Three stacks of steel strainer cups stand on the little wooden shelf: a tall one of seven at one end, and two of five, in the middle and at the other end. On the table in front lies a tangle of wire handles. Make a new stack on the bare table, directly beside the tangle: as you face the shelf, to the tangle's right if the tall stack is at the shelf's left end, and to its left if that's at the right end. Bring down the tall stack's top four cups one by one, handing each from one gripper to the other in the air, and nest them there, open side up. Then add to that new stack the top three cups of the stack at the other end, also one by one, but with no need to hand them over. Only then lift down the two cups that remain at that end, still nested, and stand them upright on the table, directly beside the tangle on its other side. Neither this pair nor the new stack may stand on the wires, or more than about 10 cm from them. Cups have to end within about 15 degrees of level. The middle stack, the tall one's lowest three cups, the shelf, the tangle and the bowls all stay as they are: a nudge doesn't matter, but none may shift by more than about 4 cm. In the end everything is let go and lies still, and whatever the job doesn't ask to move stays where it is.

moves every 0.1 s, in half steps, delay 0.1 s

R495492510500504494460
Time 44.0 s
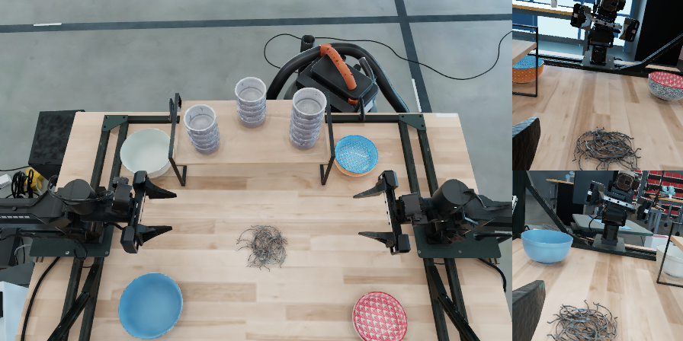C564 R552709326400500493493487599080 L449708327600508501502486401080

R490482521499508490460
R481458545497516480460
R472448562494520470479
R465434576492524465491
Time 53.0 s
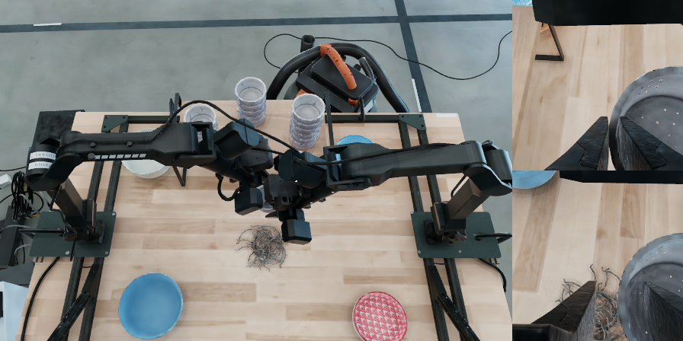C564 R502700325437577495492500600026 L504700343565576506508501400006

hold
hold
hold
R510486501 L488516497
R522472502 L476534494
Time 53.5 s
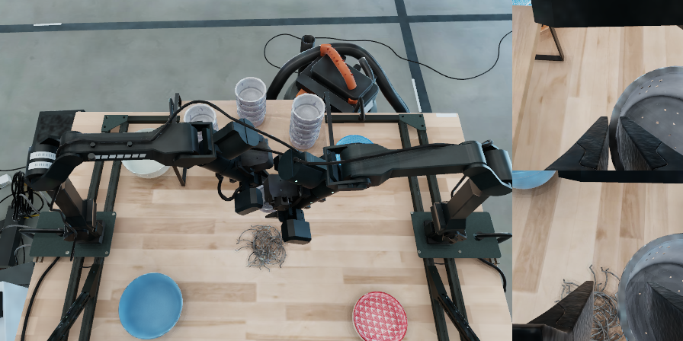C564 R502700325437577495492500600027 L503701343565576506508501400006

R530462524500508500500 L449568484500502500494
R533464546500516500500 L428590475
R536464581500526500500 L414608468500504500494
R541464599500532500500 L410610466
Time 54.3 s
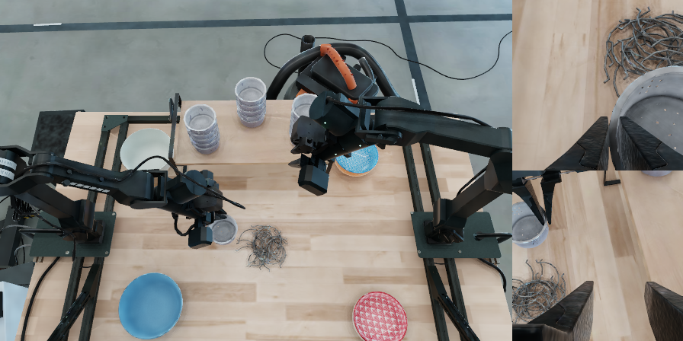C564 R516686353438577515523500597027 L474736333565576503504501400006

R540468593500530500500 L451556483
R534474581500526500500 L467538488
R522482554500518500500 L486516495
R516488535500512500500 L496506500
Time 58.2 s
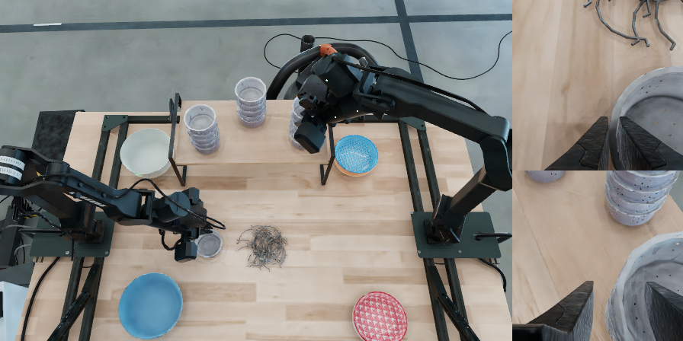C564 R521688376443577529546500589027 L465751329566576503503501400006

R500500500500500500473 L500500500500500498522
R500500500500500500484 L498500500500500500518
R500500498500500500495
R500500500500500500495
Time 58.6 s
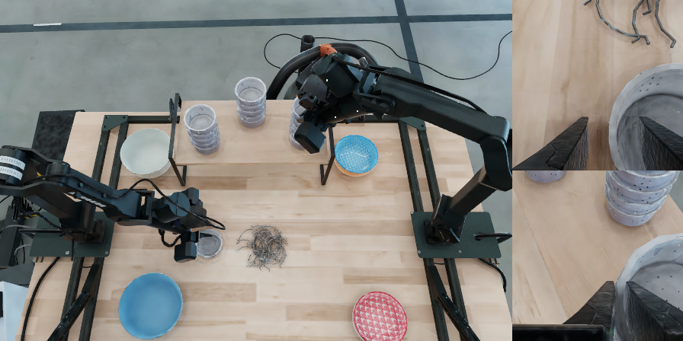C564 R521688376443577529546500589006 L464751329565576503503501400026

R500500500500500500495
hold
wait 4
R500484500 L498484500
R500466500 L494468500
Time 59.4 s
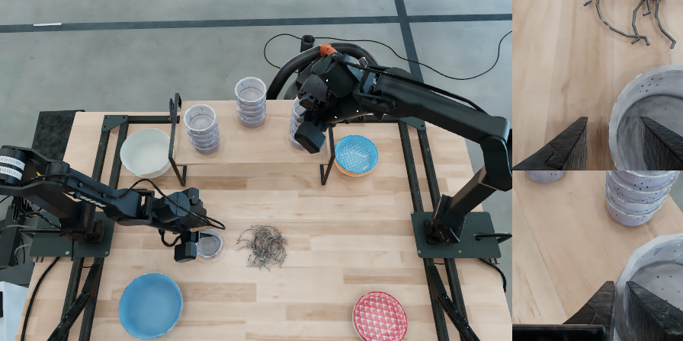C564 R521687376443577529546500589006 L464750329565576503503501400027

R497450492500498500495 L510434507
R493448483500496500495 L523412514
R485474453500488500495 L543390521500498498500
R477500424500482500495 L554386526
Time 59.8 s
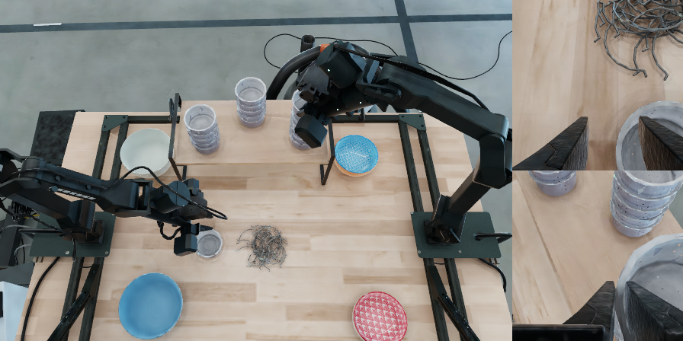C564 R520679374443577528544500590006 L467737331565576504504502400027

R467520397500474500495 L560382528500496500500
R464520387500470500495 L562382528
R460530387500468500495 L560384528
R460540389500468500495 L558384530500496500500
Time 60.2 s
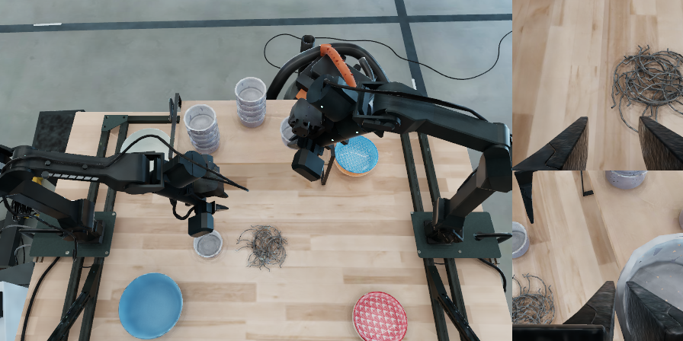C564 R513682353439577517526500596006 L479714337565576505506501400027

R459556399500468500495 L550400524
R459564405500466500495 L545416519
R463562421500470500495 L531444514
R468554436500474500495 L519462509
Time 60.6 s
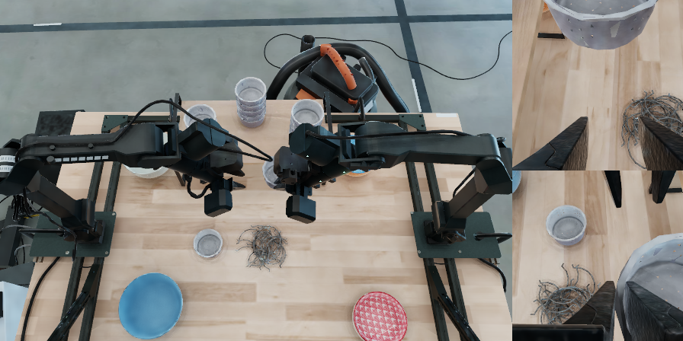C564 R506693334437577503504500600006 L489696341565576506508501400027

R479538458500482500495 L510484503
R486524473502488500495 L504494500
R493512487
R496504496
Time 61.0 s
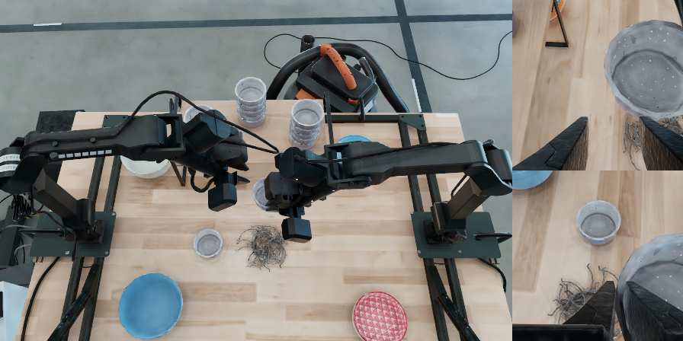C564 R502700326437577495493500600006 L491693342565576506508501400027

hold
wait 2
L518506501
L536512503
L552520500
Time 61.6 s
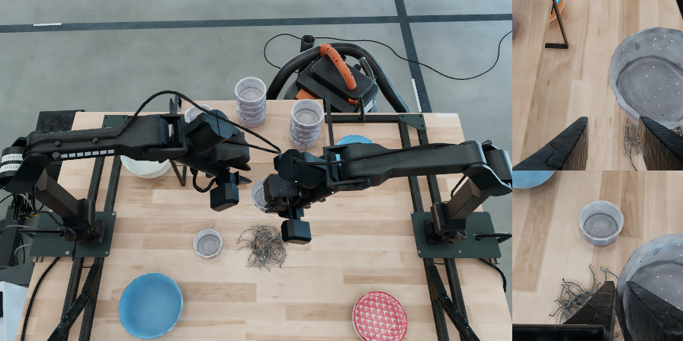C564 R502700325437577495492500600006 L493693342565576506507501400027

L558524500
L544528499
L528526502
L514516501
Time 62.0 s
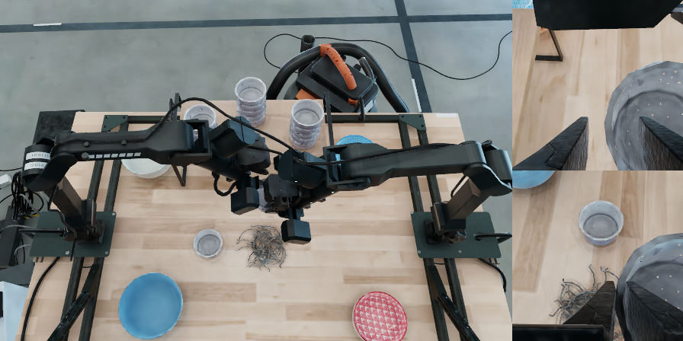C564 R502700325437577495492500600006 L503699342565576505507501400027

L504506500
hold
hold
hold
L500500500500498500473
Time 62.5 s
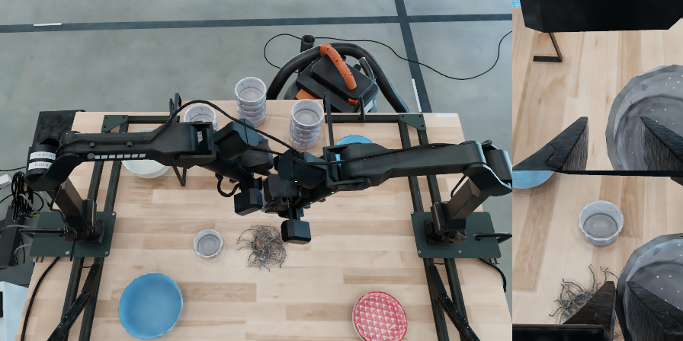C564 R502700325437577495492500600006 L504700342565576505507501400027

L500500500500498500473
L500500500500500500484
L500500500500500500494
L500500500500500500494
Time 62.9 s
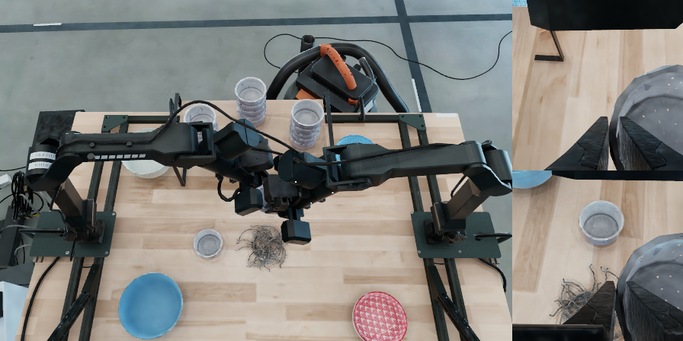C564 R501700325437577495492500600006 L504700343565576506508501400006

L500500498500500500494
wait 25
R502500500500500500523
R500502500500500500523
R500500500500500500518
hold
hold
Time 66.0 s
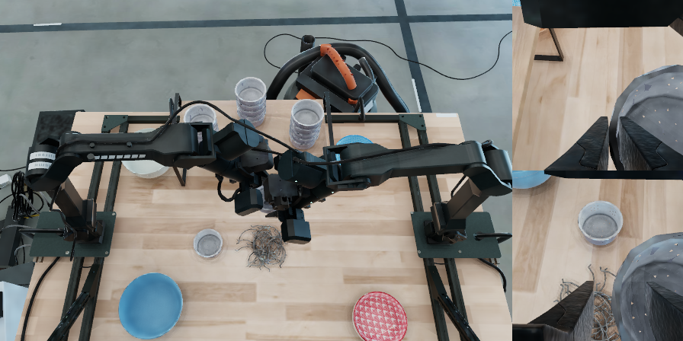C564 R501700325437577495492500600027 L504700342565576506508501400006

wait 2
R510488501 L490512499
R520472503 L480528499
R528468524500508500500 L452554495
R531472544500514500500 L431574487500502500494
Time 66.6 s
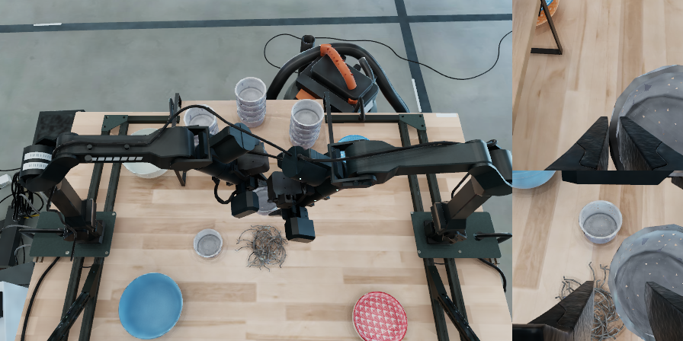C564 R504697326437577496493500600027 L500704342565576506508501400006

R537474577500524500500 L415588484500504500494
R543476597498532500500 L409592484
R547478608500536500500 L407592481500506500494
R546480612500536500500 L407592481
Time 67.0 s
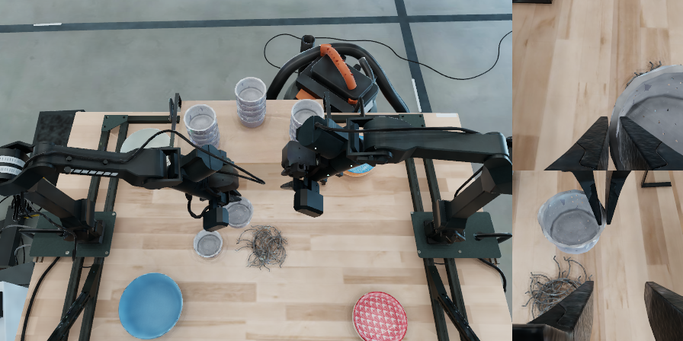C564 R512691342437577507511500599027 L483720339565576505506501400006

R546478610500536500500 L421580484
R546478610500536500500 L433568489500502500494
R542478593500530502500 L455544491
R535482579500526500500 L468530494
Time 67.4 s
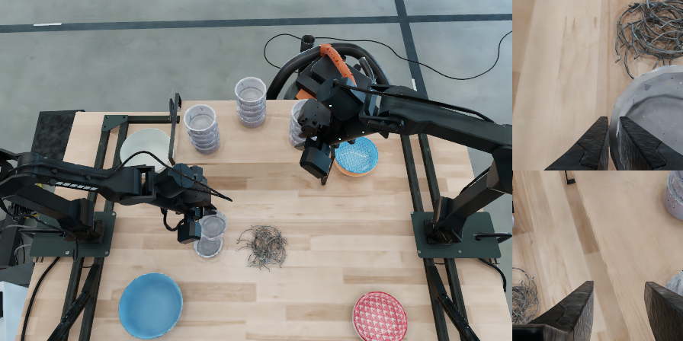C564 R521687364441577522535500594027 L468735336565576504504501400006

R522488552500518500500 L488512497
R516492535500512500500 L496506500
R507498517
R502498506
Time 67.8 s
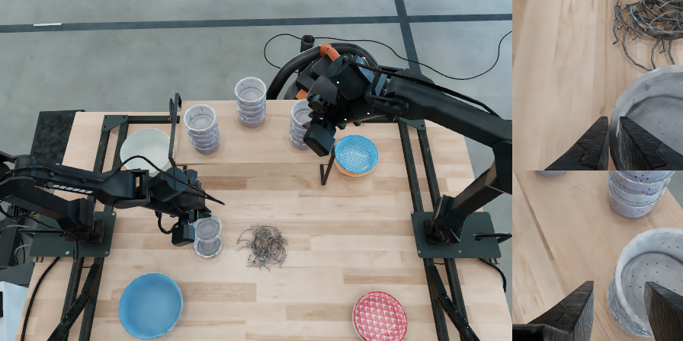C564 R525685374443577529546499589027 L465737336565576503504502400006

hold
hold
R486516505 L499502486
R473530510 L498506472
R473538510 L498512466
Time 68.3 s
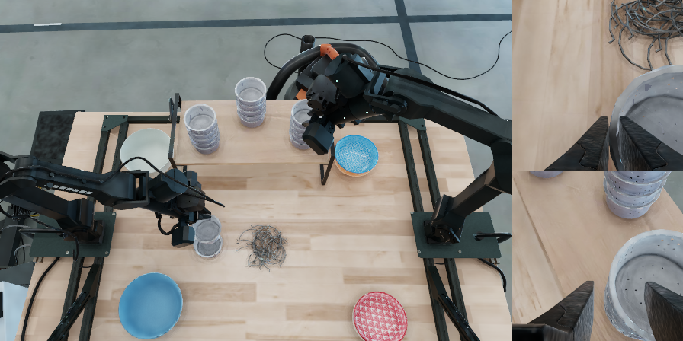C564 R524687375443577530546500589027 L465738334565576503503501400006

R481538509 L500518468
R492524505 L499524482
R498508502 L498528494
L500528502
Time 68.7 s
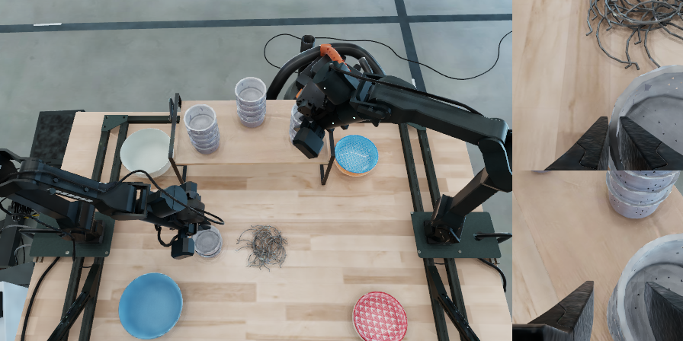C564 R521693376444577529546500589027 L465741329565576503503501400006

L500524500
L500512502
L500504502
hold
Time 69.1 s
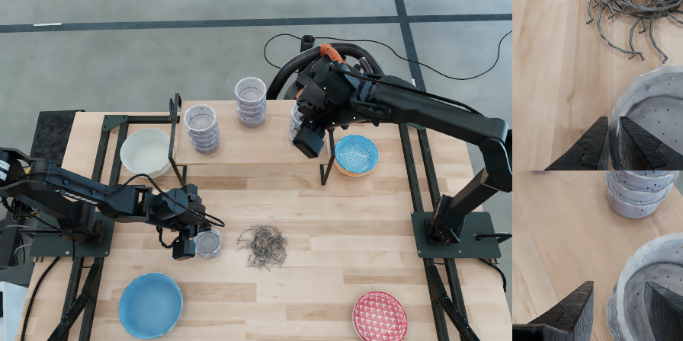C564 R521693376444577529546500589027 L465745329565575503503502400006

hold
hold
R500502502500500500473 L500500498500502500522
R500502502500500500473 L500500498500502500522
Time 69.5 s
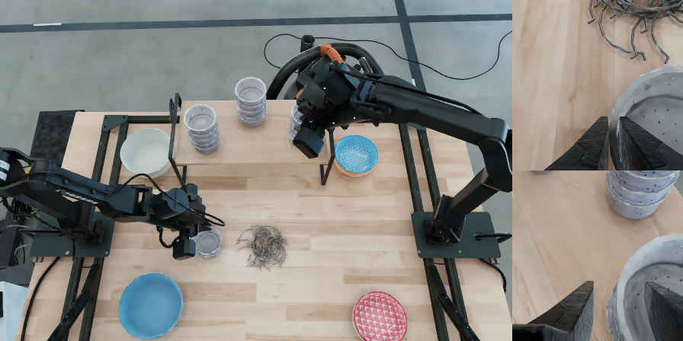C564 R521693376444577529546500589022 L465745329565576504503502400008

R500500500500500500484 L500500500500500500518
R500502500500500500495
R500500500500500500496
hold
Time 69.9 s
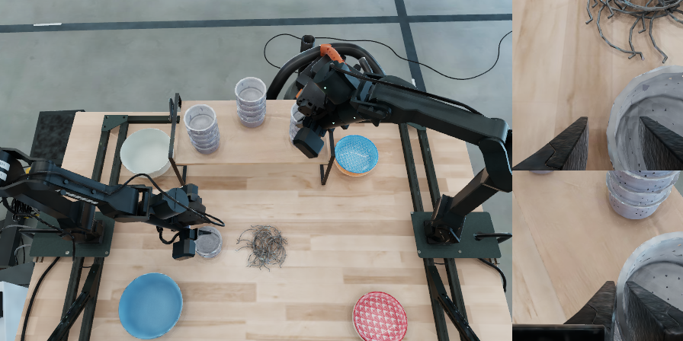C564 R521693376443577529546500589006 L465745329565576503503502400027

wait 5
R500484500 L496480500
R500468500 L494458500
R496452494500498500496 L515424509
R495448488500496500496 L537400521
R485470457500486500496 L558380528500496500500
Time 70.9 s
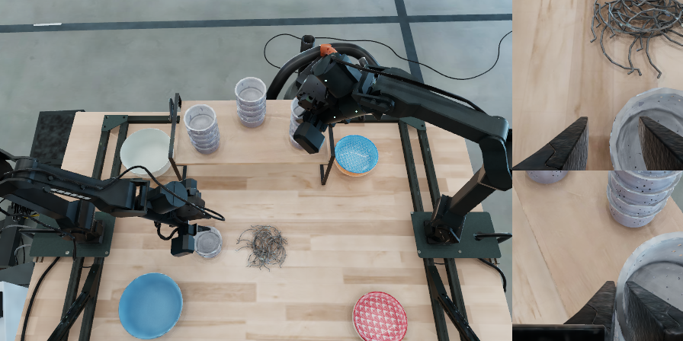C564 R520686375443577529545500589006 L467735330565576503503502400027

R475494432500478500496 L568378531
R463514405500470500496 L574374533500496500500
R459518395500468500496 L574376535
R460528389500466500496 L564388529500496500500
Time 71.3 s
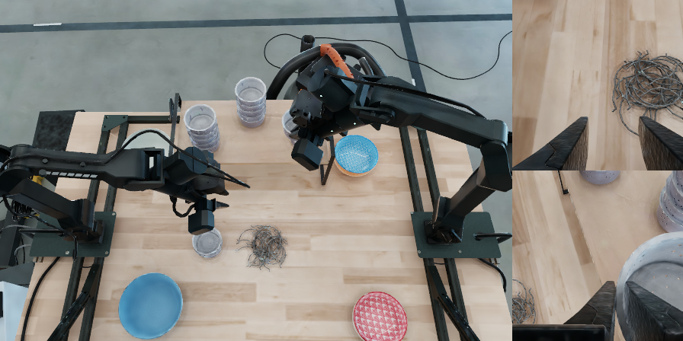C564 R515685361440577520530500595006 L480711337565576505506502400027

R460532391500466500496 L556402526
R459544395500468500496 L541434519
R461548399500470502496 L527456514
R468546412500474500496 L512480505
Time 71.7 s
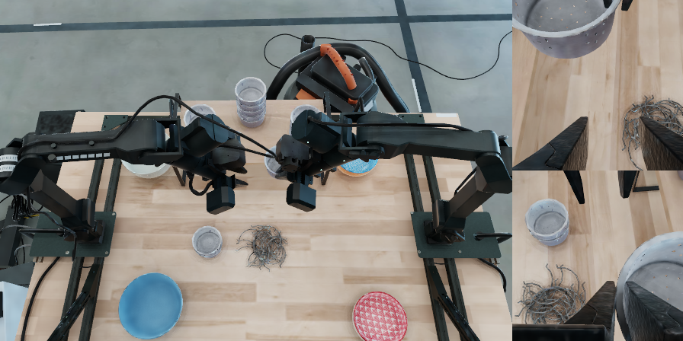C564 R507693340437577505508500600006 L491694342565576506507502400027

R473538426500476500496 L504492500
R483524453500484500496
R488516467500490500496
R495506486
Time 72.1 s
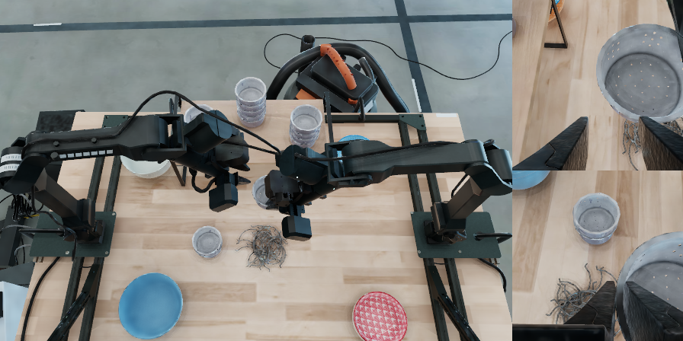C564 R502700326437577496493500600006 L492692342565576506507502400027

R498502496
hold
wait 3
L516506501
L534514502
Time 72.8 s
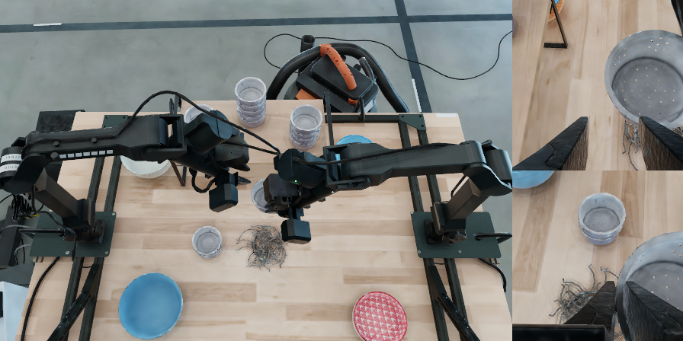C564 R502700325437577495492500600006 L492692342565576506507502400027

L548524505500498500500
L554530506
L542528505
L526526502
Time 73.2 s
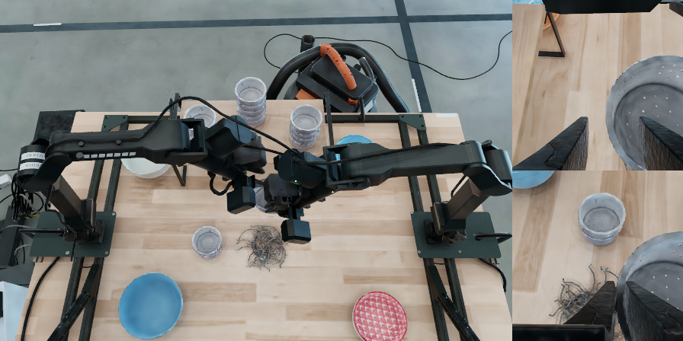C564 R502700325437577495492500600006 L501698343564576506508501400027

L512514501
L504504500
hold
hold
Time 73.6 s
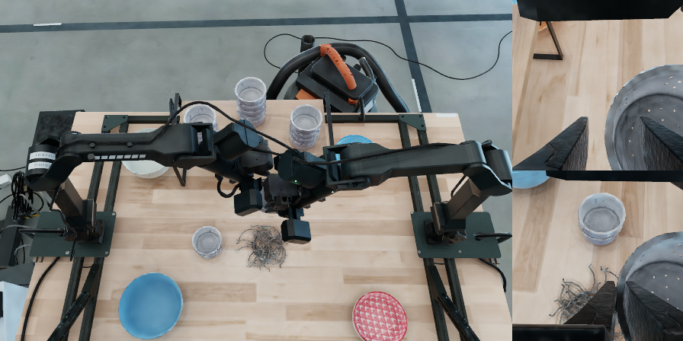C564 R502700325437577495492500600006 L503700342564576506507501400027

hold
L500500500500500498473
L500500500500500498473
L500500502500500500484
L500500500500500500494
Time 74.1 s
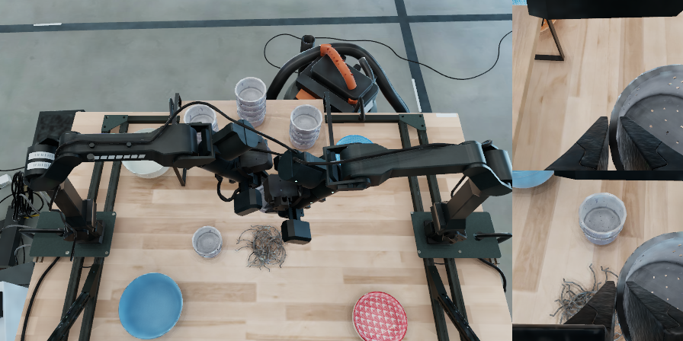C564 R502700325437577495492500600006 L503700343565576506508502400006

L500498500500500500494
L500502500500500500494
hold
hold
hold
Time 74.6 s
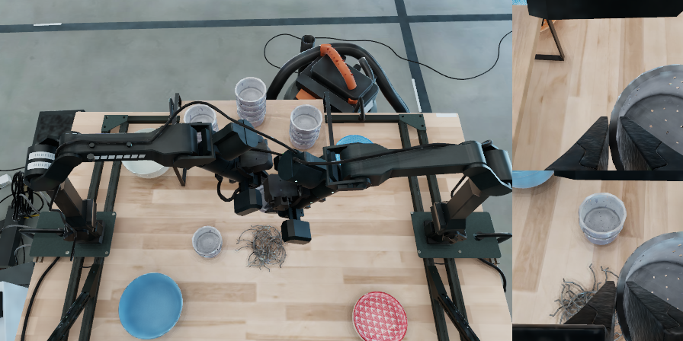C564 R502700325437577495492500600006 L503700343565576506508502400006

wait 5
R498500500500500500524
R500500500500500500524
R500500500500500500518
hold
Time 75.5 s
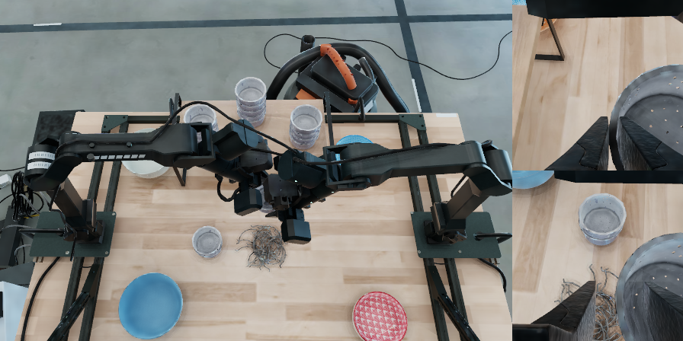C564 R501700325437577495492500600026 L503700343565576506508502400006

hold
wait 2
R510486501 L490512497
R518472501 L482526497
R526468524500506502500 L457548481
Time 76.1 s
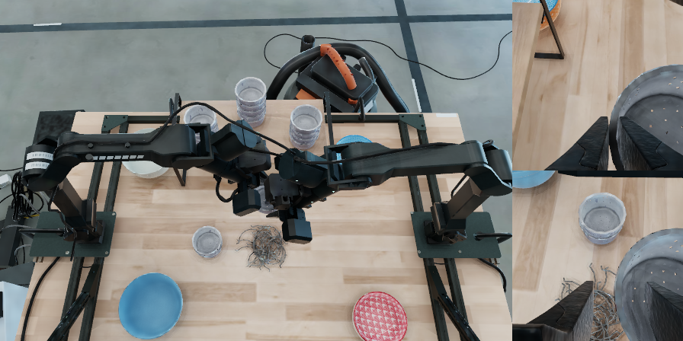C564 R503699325437577495492500600027 L502702343565576506508502400006

R531476542500514500500 L434560467500502500494
R539484575500524500500 L417574460500504500494
R543490597500532500500 L410578464500504500494
R546492610500536500500 L405582477500504502494
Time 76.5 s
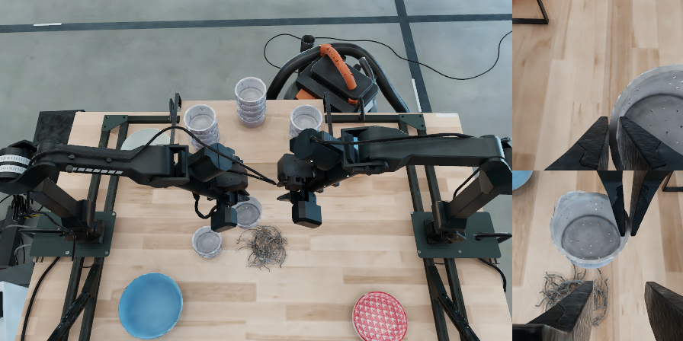C564 R509694336436577502504500600027 L488714336565576505506502400006

R546490612500536500500 L406580491500504502494
R546488610500536500500 L419568504
R546492610500536498500 L433558507500504500494
R542494593500530498500 L455538507
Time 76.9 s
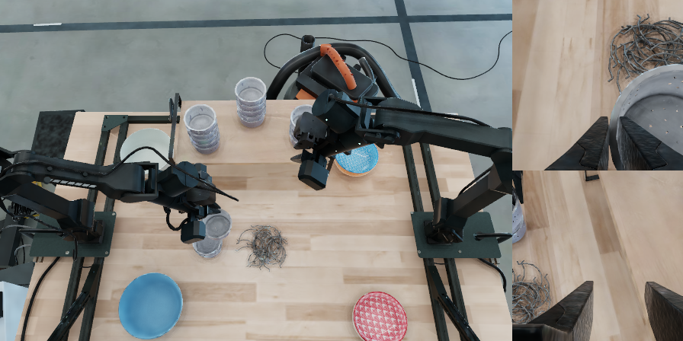C564 R518692358439577519529500596027 L471728335565576504504502400006

R535492579500526500500 L470526504
R522492554500518502500 L488512501
R515494537500512500500 L496504500
R505498514
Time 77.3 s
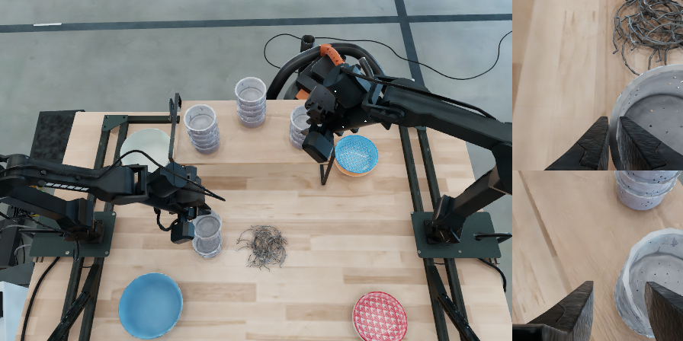C564 R525690373443577529544500590027 L466732336565576503503502400006

R502500504
hold
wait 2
R487518507 L499504488
R475532514 L498506474
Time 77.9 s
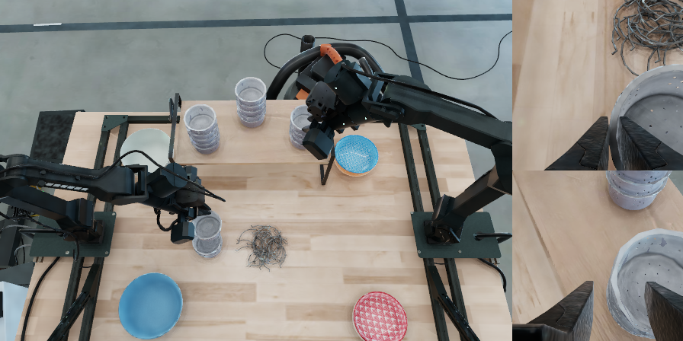C564 R525690374443577529546500589027 L466732335565576503503502400006

R475544512 L496514466
R481542509 L496520466
R492524503 L497526482
R498508502 L498530494
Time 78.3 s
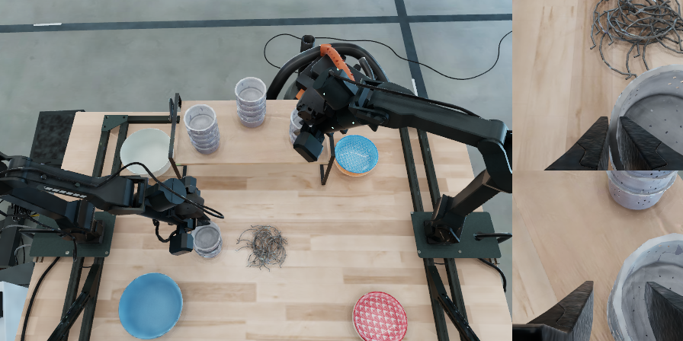C564 R521698376444577529546500589027 L465735329565576503503502400006

L500526502
L500524500
L500514500
L500506500
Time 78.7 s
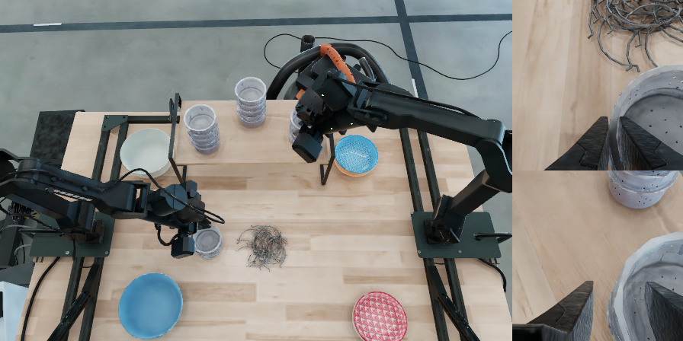C564 R521698376444577529546500589027 L465740329566575503503502400006

hold
hold
R500500500500500500473 L498502500500500500522
R498498500500500500473 L498502500500500500522
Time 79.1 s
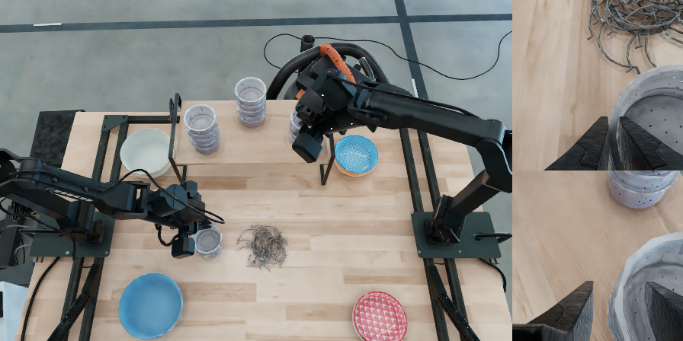C564 R521698376444577529546500589022 L465740329566575503503502400007

R500500500500500500484 L498502500500500502518
R500500500500500500495
R500500500500500500495
R500500498500500500495
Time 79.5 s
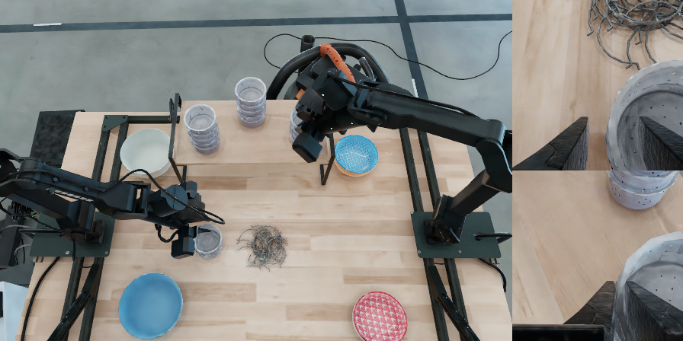C564 R521698376444577529546500589006 L465740329565576503503502400027

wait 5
R500480502 L496482500
R500458500 L494462502
R495450488500496500495 L513432509
R492454475500492502495 L533410518500498498500
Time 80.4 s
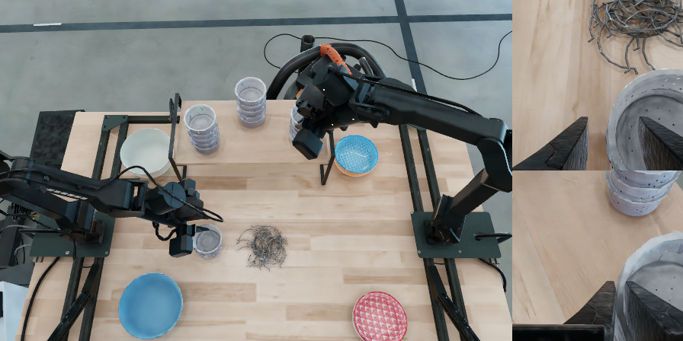C564 R520693376443577529545500589006 L465735329565576503503502400027

R476486440500480500495 L556390528
R466512409500472500495 L568386533500496500500
R458526385500466500495 L576384535
R454526378500462502495 L576386535500496500500
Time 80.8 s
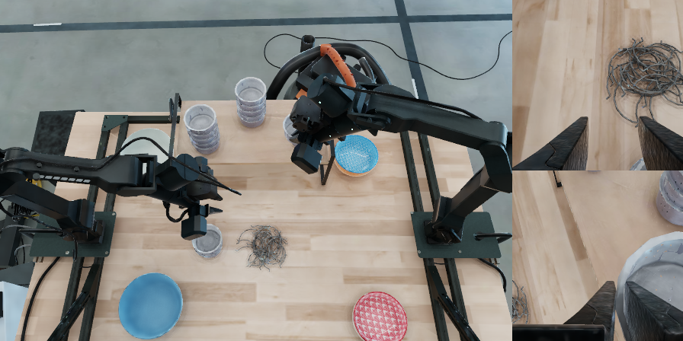C564 R515692363440577520532500595006 L477714335565576504505502400027

R453526376500462500496 L566398533
R453528374500462500495 L556414528500496500500
R460524391500466500495 L539442519
R465524403500470500496 L525460512
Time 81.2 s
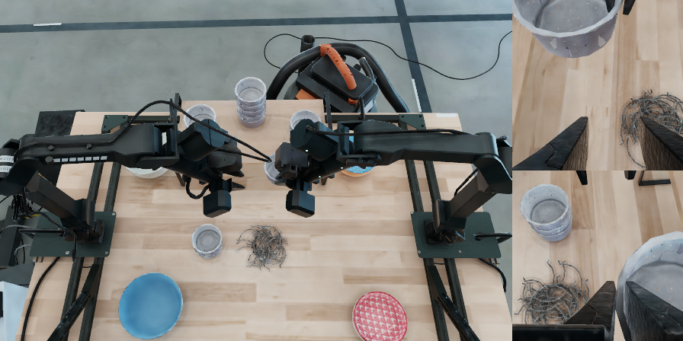C564 R506697338437577504506500600006 L489695341565576506507501400027

R475514434500480500496 L512484507
R483508455500486502496 L504494502
R491502481500494502496
R496502494
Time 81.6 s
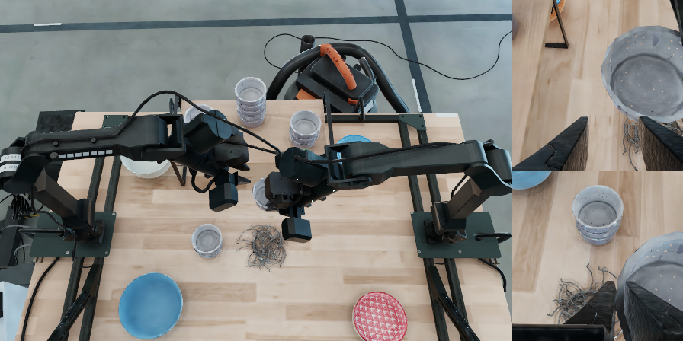C564 R502700326436577495493500600006 L492692342565576506508501400027

hold
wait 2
L516508501
L534516500
L548524503
